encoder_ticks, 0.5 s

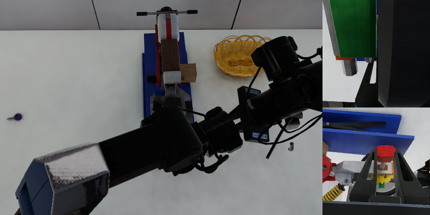R joints 24 108 -85 52 27 113, 280 -123 119, 3 49 -87, -100 -5 -7, 22. L joints -63 129 -118 70 19 -65, 236 -8 84, 34 2 -94, 7 -100 0, 22. Camera 37 12 684, 45 1 -89, 2 -100 0
2320,3274,1080,2643,2355,3335,22,1333,3521,703,2849,2270,1304,22

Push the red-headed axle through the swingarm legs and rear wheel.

2364,3288,1067,2617,2350,3381,15,1333,3520,704,2850,2270,1306,0
